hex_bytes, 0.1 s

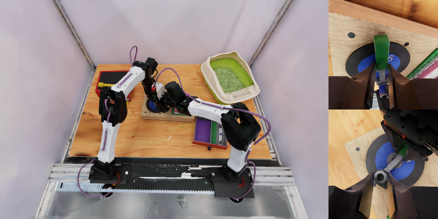R -48 750 462, -71 57 41, 51 2 86, 20. L -67 772 526, 19 98 8, 94 -21 25, 20. Camera 854, -1 86 50, 100 2 0

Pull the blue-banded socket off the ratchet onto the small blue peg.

7FE806802808805806FFF800800800800800800FFF
